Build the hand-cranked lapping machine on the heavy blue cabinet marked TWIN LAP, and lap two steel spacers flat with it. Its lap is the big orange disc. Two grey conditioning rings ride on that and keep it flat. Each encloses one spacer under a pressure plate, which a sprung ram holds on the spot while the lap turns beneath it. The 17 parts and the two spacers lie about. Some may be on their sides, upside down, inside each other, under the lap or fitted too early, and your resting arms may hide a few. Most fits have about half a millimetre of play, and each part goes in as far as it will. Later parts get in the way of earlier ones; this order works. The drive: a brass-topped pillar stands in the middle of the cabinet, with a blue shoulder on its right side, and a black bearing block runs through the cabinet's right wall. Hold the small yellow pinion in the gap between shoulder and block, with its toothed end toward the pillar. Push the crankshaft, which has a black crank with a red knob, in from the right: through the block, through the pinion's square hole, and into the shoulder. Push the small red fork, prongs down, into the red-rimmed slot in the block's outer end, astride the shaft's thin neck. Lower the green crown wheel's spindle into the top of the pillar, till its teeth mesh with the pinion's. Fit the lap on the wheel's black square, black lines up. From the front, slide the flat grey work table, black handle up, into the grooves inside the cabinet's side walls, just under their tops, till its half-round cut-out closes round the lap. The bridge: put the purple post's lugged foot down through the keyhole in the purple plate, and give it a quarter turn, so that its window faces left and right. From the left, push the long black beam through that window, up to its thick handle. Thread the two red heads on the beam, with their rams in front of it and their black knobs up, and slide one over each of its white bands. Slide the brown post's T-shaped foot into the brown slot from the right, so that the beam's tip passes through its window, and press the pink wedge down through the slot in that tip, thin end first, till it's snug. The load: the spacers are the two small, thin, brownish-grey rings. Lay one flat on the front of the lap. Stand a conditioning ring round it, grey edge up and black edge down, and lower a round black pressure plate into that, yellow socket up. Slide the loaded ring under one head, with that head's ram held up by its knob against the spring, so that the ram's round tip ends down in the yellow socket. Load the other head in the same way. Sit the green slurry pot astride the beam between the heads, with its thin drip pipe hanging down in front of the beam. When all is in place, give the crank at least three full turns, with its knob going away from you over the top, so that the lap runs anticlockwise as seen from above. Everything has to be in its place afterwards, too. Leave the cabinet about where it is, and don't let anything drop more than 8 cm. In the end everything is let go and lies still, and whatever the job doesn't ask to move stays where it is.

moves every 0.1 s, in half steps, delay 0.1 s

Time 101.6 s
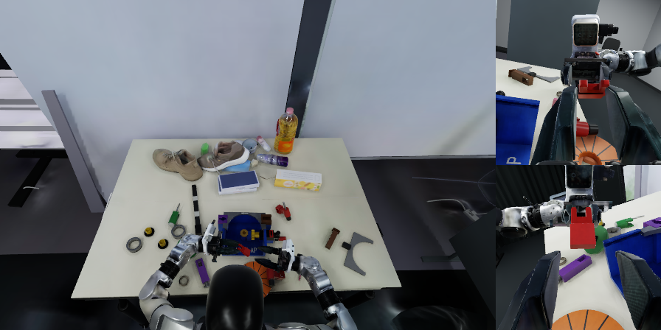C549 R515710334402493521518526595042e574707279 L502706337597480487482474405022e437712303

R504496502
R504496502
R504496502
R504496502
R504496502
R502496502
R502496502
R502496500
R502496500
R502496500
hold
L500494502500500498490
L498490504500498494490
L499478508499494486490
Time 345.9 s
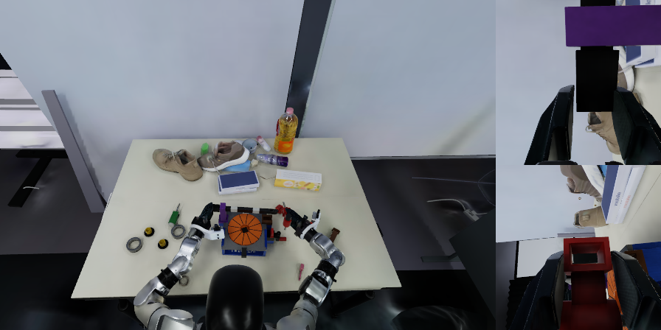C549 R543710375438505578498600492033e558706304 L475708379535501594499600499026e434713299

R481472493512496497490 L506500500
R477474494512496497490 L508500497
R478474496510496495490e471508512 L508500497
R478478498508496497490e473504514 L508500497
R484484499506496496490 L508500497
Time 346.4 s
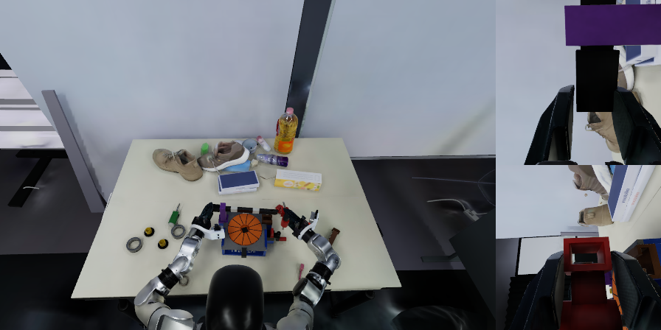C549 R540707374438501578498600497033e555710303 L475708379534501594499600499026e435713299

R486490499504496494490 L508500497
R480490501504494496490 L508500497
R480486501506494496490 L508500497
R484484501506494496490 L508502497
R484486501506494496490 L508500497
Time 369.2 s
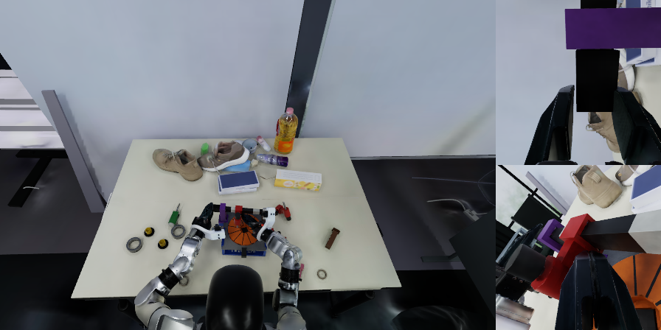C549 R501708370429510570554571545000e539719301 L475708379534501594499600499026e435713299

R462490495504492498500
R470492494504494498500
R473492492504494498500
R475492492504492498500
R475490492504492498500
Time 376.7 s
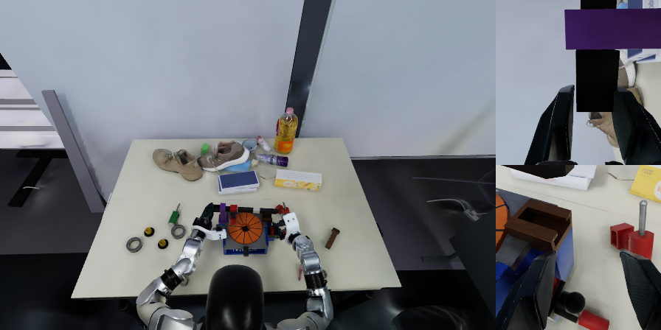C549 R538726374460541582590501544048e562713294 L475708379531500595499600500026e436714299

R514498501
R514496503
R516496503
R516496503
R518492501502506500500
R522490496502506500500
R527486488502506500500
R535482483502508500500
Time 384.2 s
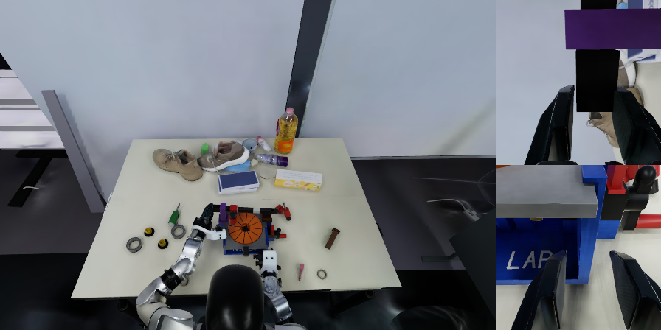C549 R527741352497532595600499503032e545729267 L475708379531500595499600500026e436714299

R500494504502498502468
R500494504502498502468
R498494504500500502482
R500494504500502502492
R502494504502502500492
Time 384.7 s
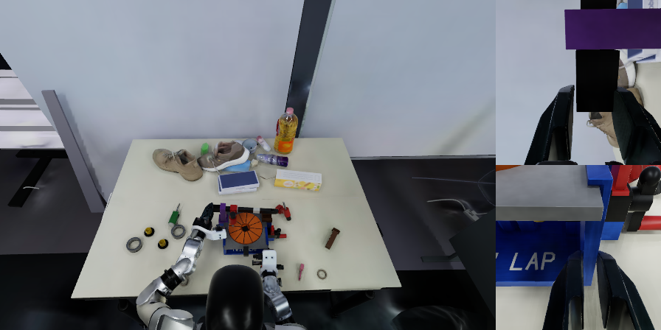C549 R526741352496532595600500504009e545729267 L475708379531500595499600500026e436714299

R502494504502500500492
R502494504
R500494504
R500494502
R500494502
R498494500502504500492
R498494496
R498494494502506500492
R498494494502506500492
R497494492502506500492
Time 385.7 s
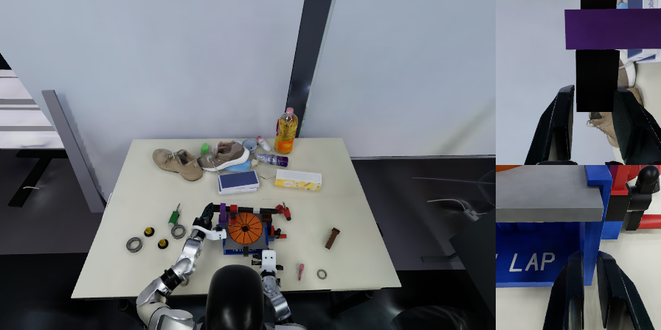C549 R526741352498532595600500502009e544729267 L475708379531500595499600500026e436714299

R497494492502506500492
R497494492502506500492
R498494494
R500494496
R502494498
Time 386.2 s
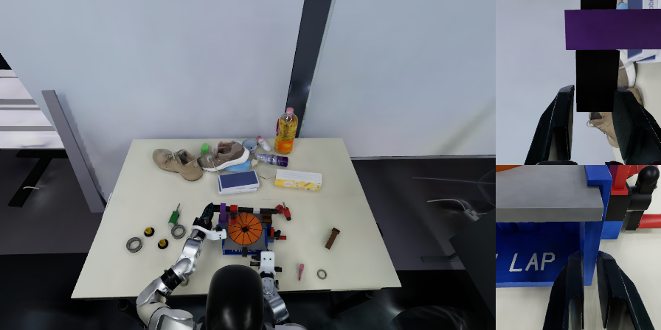C549 R526741351501532595600500499009e542730266 L475708379531500595499600500026e436714299

R502494498
R502494498
R502494498
R502494498
R500494498
R500494498
R502494498
R502494498
R502494498
R502494498
R502494498
R502494498
R500494498
R502494498
R502494498
R500494498502504498492
R500494496
R500494494502506498492
R498494494502506500492
R497494492502506500492
R497494492502506500492
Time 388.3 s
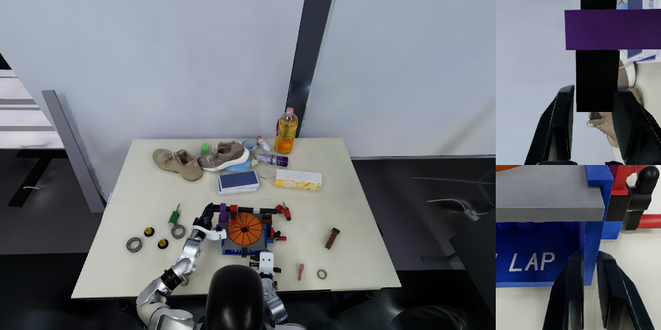C549 R525741350503532595600500497009e541730265 L475708379531500595499600500026e436714299

R498494494
R500494494
R500494496
R500494496
R502494498
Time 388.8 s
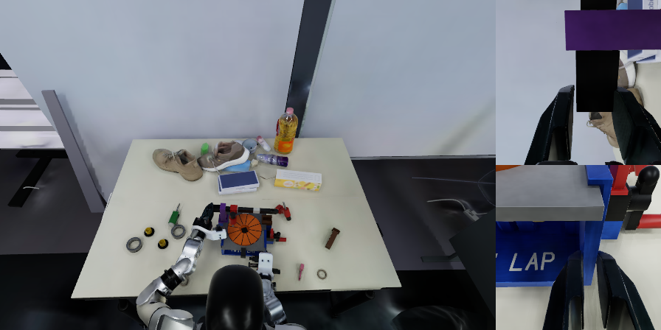C549 R525741349504532595600500496009e541730265 L475708379531500595499600500026e436714299

R502494498
R502494498
R502494498
R502494498
R502494498
R500494498
R502494498
R502494498
R502494498
R500494498
R502494498
R502494498
R502494498502504500524
R502494498502504500524
R498494498502502500518
R496494500
R494496500
R494496500
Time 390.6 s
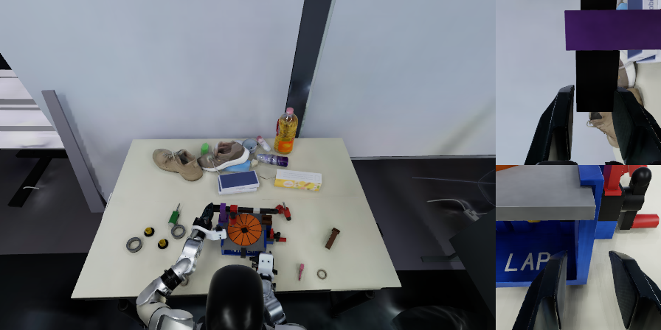C549 R526740349507531595600498493031e540730264 L475708379531500595499600500026e436714299

R494496500
R496498500
R496496500
R496496500
R496498500
R496496496
R495494490
R494490478
R494486468
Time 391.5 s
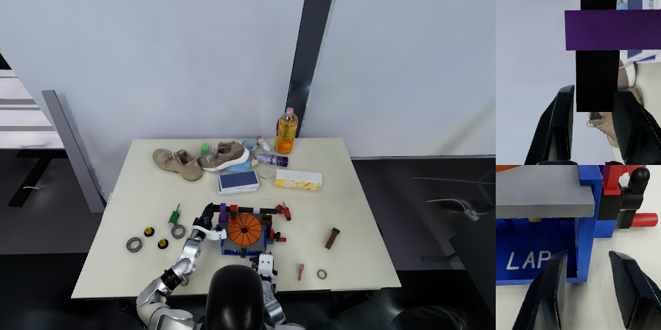C549 R525740348507531595600499493031e540730264 L475708379531500595499600500026e436714299

R497480458
R501474454502496502500
R519468461502492502500
R534464471502488502500
R551464488500486504500
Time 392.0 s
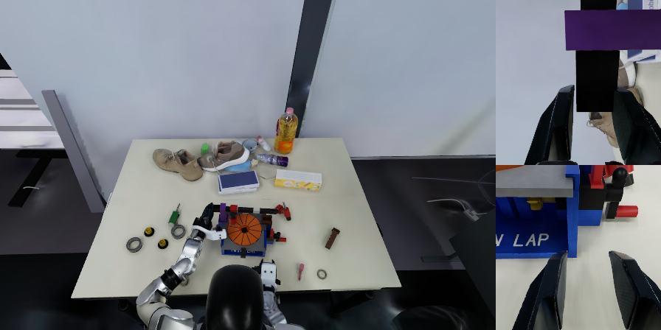C549 R528736339505531595600498495031e544727255 L475708379531500595499600500026e436714299

R566466501500486504500
R555476506500488504500
R559480514498488502505
R564482520496486500505
R566484521496488498500
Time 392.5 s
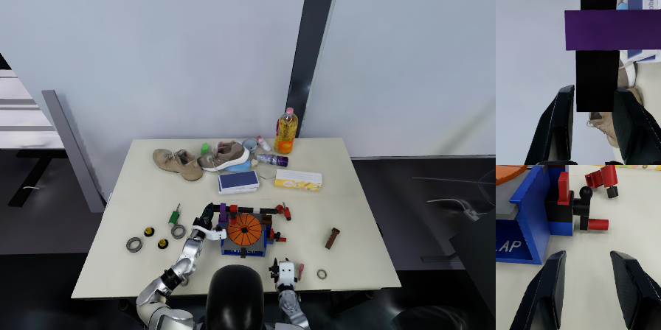C549 R539732339496531595600499505033e553724253 L475708379531500595499600500026e436714299

R564488529496488494508
R567490539495486492508e557468534
R565492541495486490505e553468536
R554496550495488492505
R547496565497488490505
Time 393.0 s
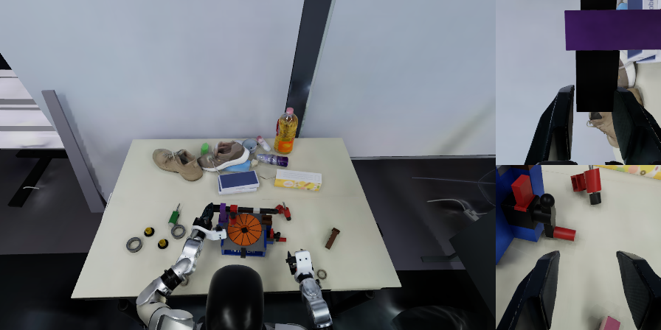C549 R553730346485537592598492519044e565717261 L475708379531500595499600500026e436714299

R540498557497490490500
R530506560497492488500
R519508569497492488500
R517506569499494488500
R513512569497494488500
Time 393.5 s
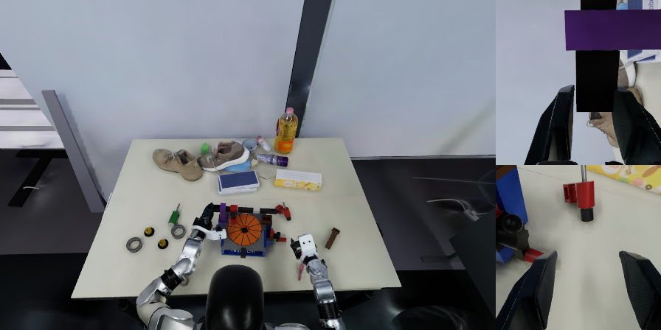C549 R557730361479539590595486529047e569714274 L475708379531500595499600500026e436714299

R511512567497496488500
R508506558499498490500
R505510546
R501506542502500498500
R499502540
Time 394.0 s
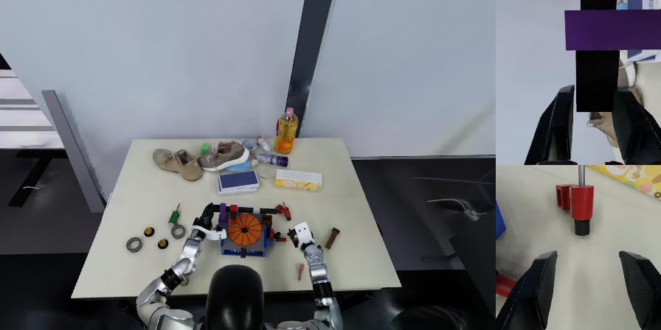C549 R556734372478543587592480533047e567713286 L475708379531500595499600500026e436714299

R504496530
R502494526
R500490524
R498490524
R502490522
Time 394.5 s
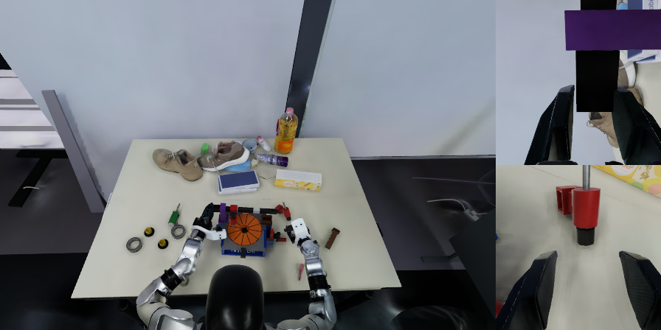C549 R555737377477544587592480534047e564713292 L475708379531500595499600500026e436714299

R502486522
R500486522
R500486522
R501486518
R503484514
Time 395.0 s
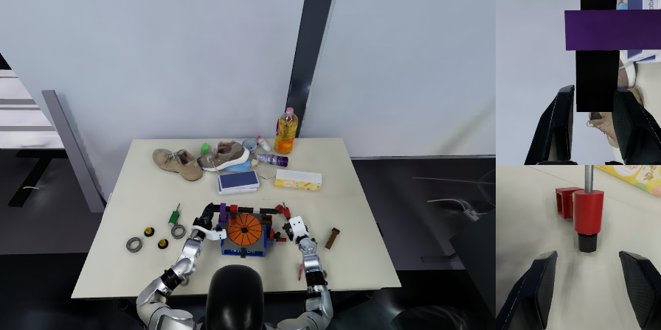C549 R554739380478544587592480534047e562713294 L475708379531500595499600500026e436714299

R503480510
R503478510
R503478510
R503478510
R503478510
R503478510
R503478510
R505478510
R505482508
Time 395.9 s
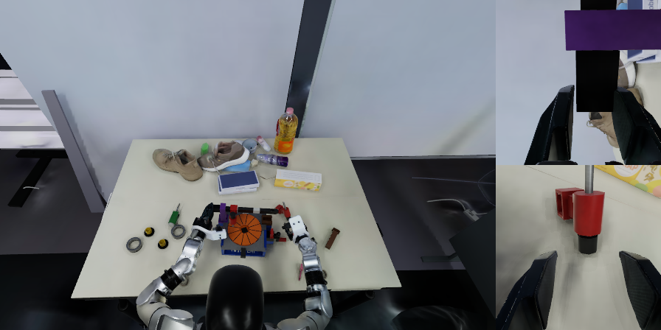C549 R554738381478544587592480534047e562712295 L475708379531500595499600500026e436714299

R504488506
R504490506
R504490506
R504490504
R502490504
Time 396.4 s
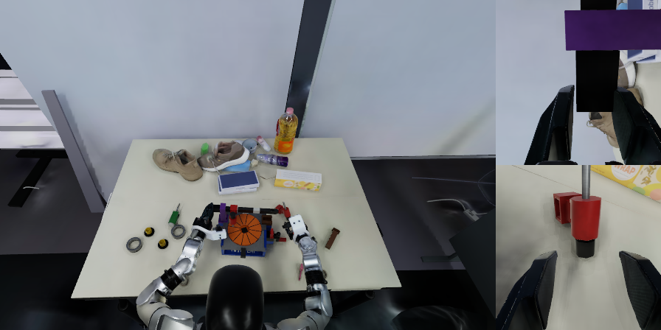C549 R554738381478543588592480533047e562712295 L475708379531500595499600500026e436714299

R502490504
R504492504
R504492504
R504492504
R504492504
R504492504
R502492504
R500494502
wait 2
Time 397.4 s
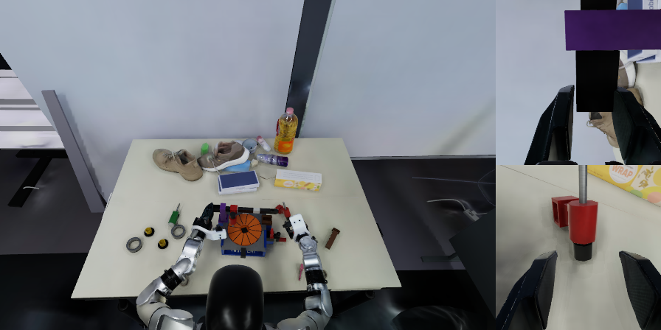C549 R554737382478542588592480533047e561712296 L475708379531500595499600500026e436714299

hold
R499500508500500498500
R495502514
R490508529500502496500
R484516535
R487520537500502496500
R494526532
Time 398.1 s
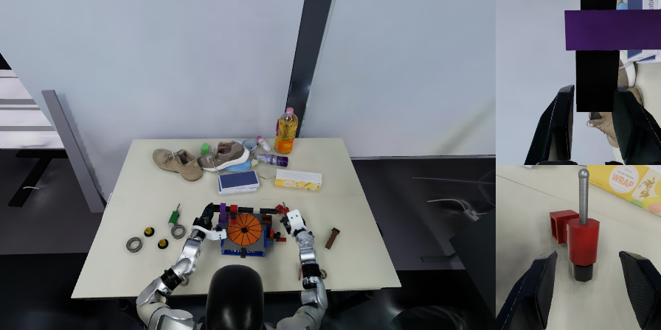C549 R552736387479541589592478532047e558710300 L475708379531500595499600500026e436714299

R498522522
R499518514
R496514506
R494508502
R494504500500498498460
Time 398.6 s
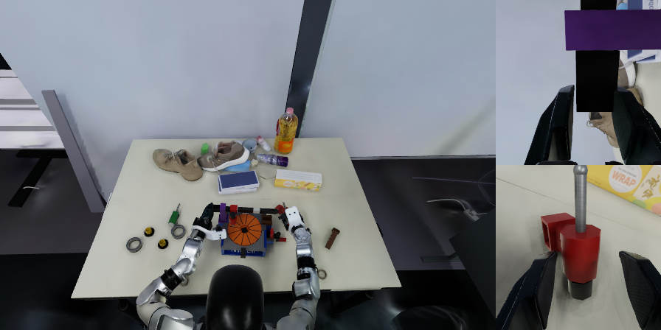C549 R552739392481541589593478530047e554708306 L475708379531500595499600500026e436714299

R492502501500496498460
R492502501500496498467
R492502501500496498474
R492502501500498498474
R492502501500498498474
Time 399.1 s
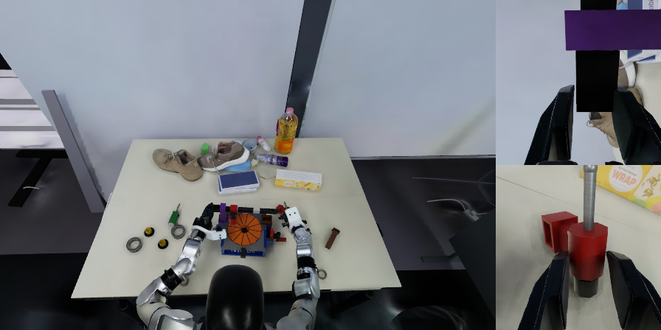C549 R552739392481541589593478531027e553707306 L475708379531500595499600500026e436714299

R492500501
R492502501
R498496498
R506492498
R519480491
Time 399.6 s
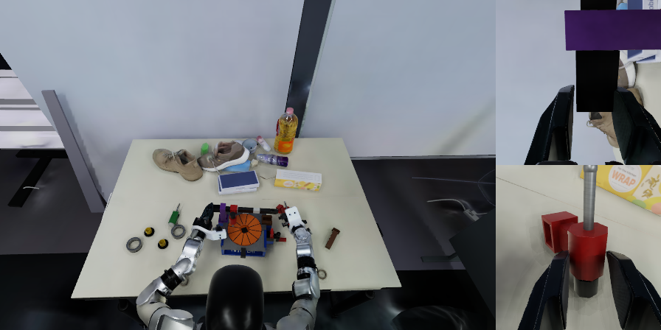C549 R552739391481541589592477530027e554707306 L475708379531500595499600500026e436714299

R531472486
R535466481
R533462484
R525470486
R513480489
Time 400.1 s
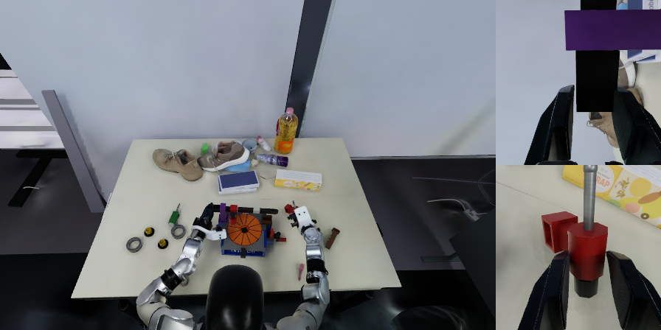C549 R561733388482542589592475531027e560706302 L475708379531500595499600500026e436714299

R506490494
R502496496
hold
hold
hold
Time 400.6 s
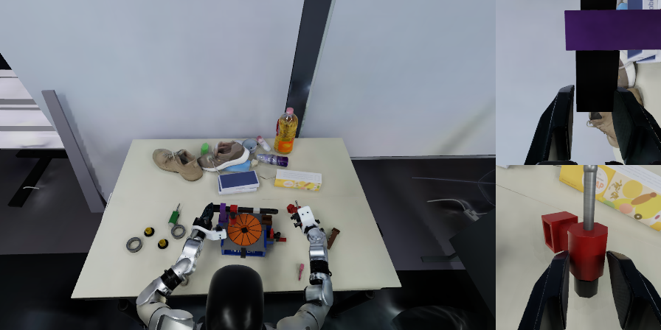C549 R562731387481542589592476531027e562706301 L475708379531500595499600500026e436714299

hold
R498496500502498496490
R498494498503498492490
R498486496507496481490
R498484496510494473490
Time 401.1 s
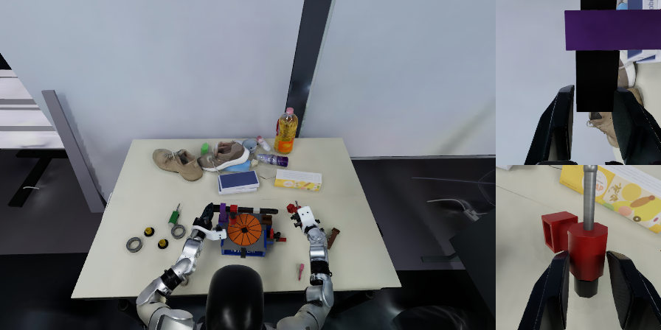C549 R562730387481541589591474532027e562706300 L475708379531500595499600500026e436714299

R496476496514490465490
R494472494517488461490
R494468494519488457490
R490468495519488457490
R492470495519488457490
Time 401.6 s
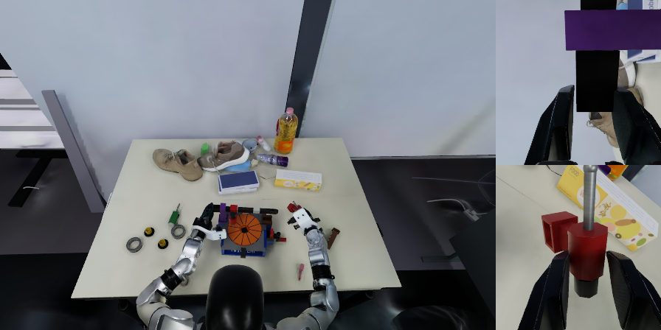C549 R562726386483537592581452534027e565706297 L475708379531500595499600500026e436714299

R494472494519488457490
R494474494519488457490
R493474492519490455490
R493476492519490455490
R495476492519490457490
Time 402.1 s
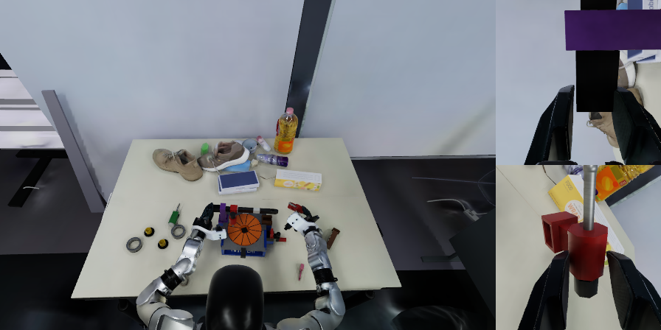C549 R561719384485528595556423532027e568705294 L475708379531500595499600500026e436714299

R496478494521488456490
R495480492521488456490
R497482492519490457490
R497482492519490457490
R497484492519490457490
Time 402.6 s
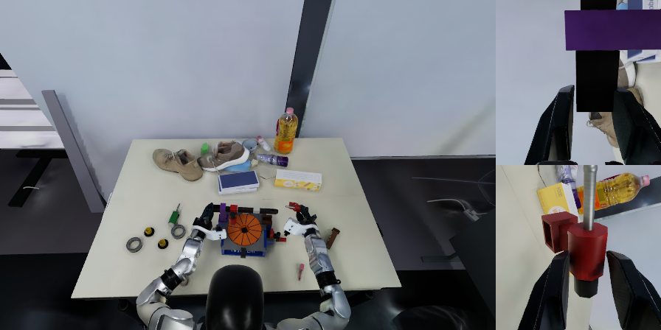C549 R559715383484520597526406523027e571703291 L475708379531500595499600500026e436714299

R497484492519490457490
R497486492519490457490
R497488492519490457490
R499490492519490457490
R499490492519490457490
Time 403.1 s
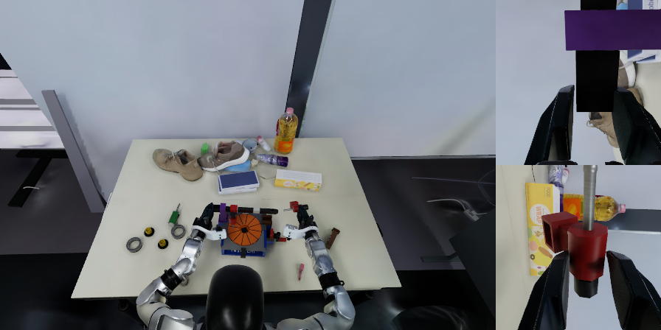C549 R558712381481513597498401512027e573701290 L475708379531500595499600500026e436714299

R499492492519490457490
R500492494519490457490
R502490494521490456490
R502488494521490456490
R502488494521490454490
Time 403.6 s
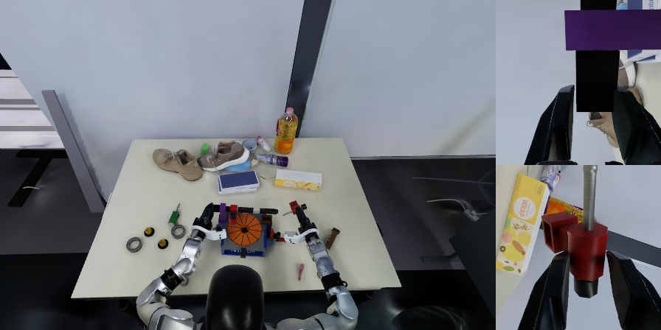C549 R556710379473506596464407496027e574699289 L475708379531500595499600500026e436714299

R502488494521492454490
R504488494521492456490
R504488494521492456490
R502486496521490456490
R504488496521492454490
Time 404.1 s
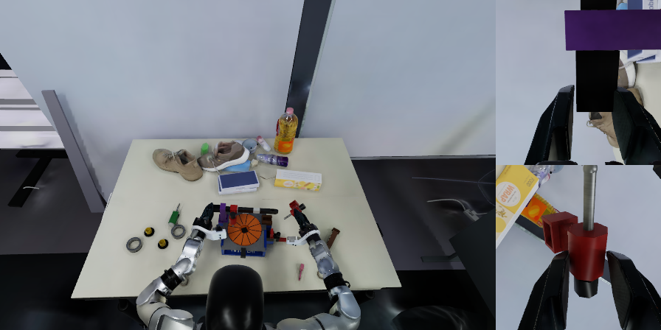C549 R555709377466503594441422481027e575697289 L475708379531500595499600500026e436714299

R504488496521492454490
R504488494523492456490
R504486494523492456490
R504486494523492456490
R504486494521492454490
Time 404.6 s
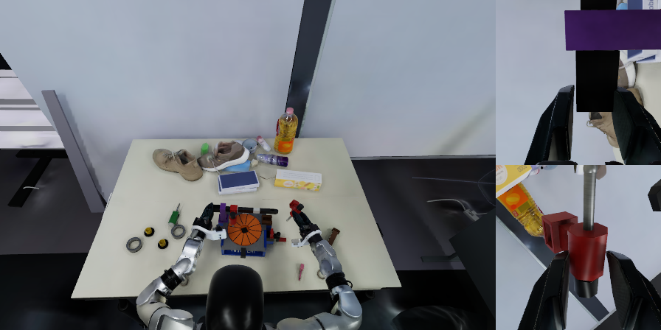C549 R554707375458501591421450464027e575695289 L475708379531500595499600500026e436714299

R504486494521492454490
R504486494521492454490
R503486492521490456490
R497488482519492463490
R490488471518494467490
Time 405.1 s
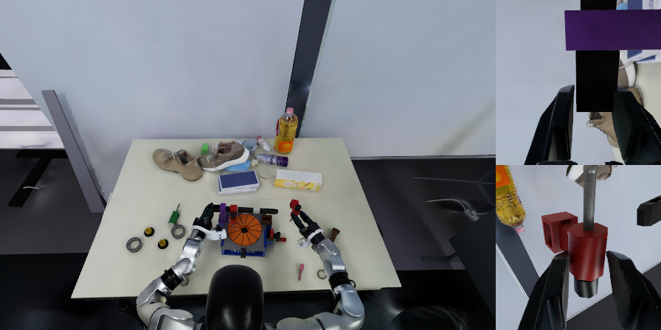C549 R552705373451503587415478453027e576693289 L475708379531500595499600500026e436714299

R477494464513496479490
R475500466509498487490
R476504472508498493490
R487500483506500494490
R493502488506502496490
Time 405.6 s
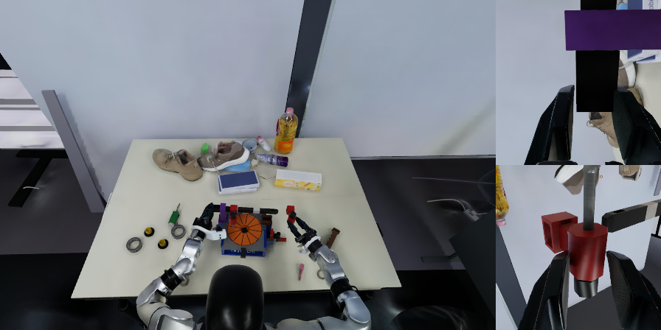C549 R547706366448505585415494448027e578690284 L475708379531500595499600500026e436714299

R495504492
R493506492
R493506492
R493508492
R498504496
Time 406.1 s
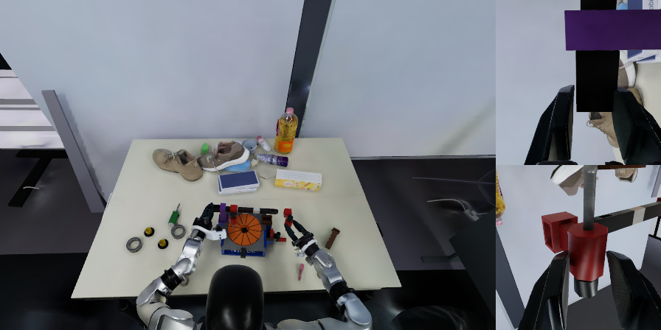C549 R545707364448505585415496448027e579690282 L475708379531500595499600500026e436714299

R496502500
R494500500
R496500502e500494506
Re500492506
R506500502
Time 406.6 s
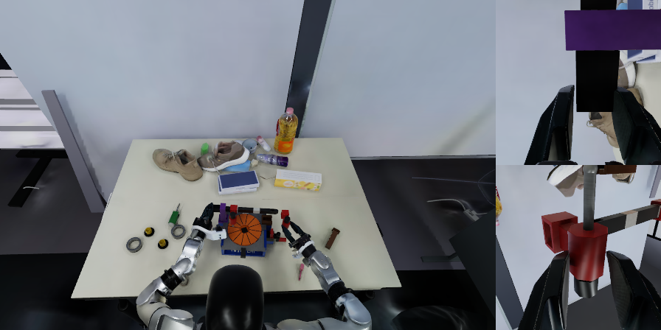C549 R542708363447505585415497447027e579691282 L475708379531500595499600500026e436714299

R510500501
R510496503
R510496503
R510496503
R510496503
R510496503
R510496503
R510496503
R508496503
R508496503
R508498503
R508498503
R506494506
R502492506504504500490
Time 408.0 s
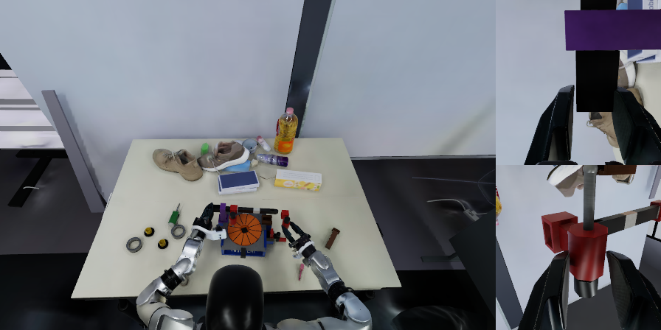C549 R543708363448505585415497448027e578690283 L475708379531500595499600500026e436714299

R497488508506504500490
R491482509510504501490
R488484507510502499490
R492486505508502499490
R496490504
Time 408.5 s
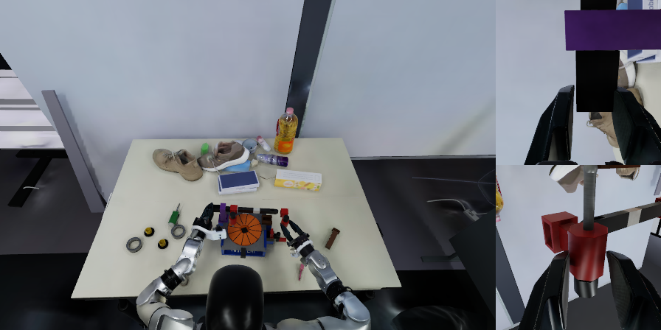C549 R542707364450502587413497450027e578691284 L475708379531500595499600500026e436714299

R498492504
R498492502
R500492502
R500492502
R502492502
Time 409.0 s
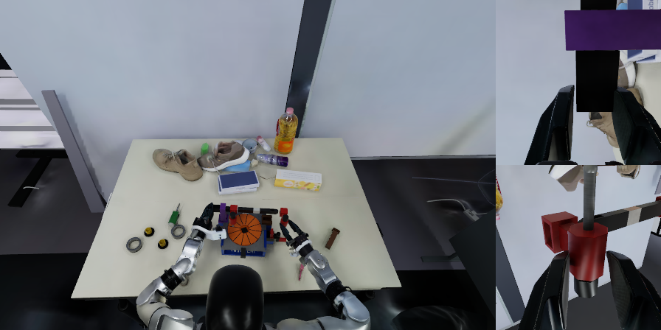C549 R541707364450502587413497450027e578691284 L475708379531500595499600500026e436714299

R502492502
R502494502
R502494504
R502494504
R502494502
R502496502
R500496502
R502496502
R502496502
R502496502
R502496502
R500494502
R496494500502498498490
R494496498
R492496499
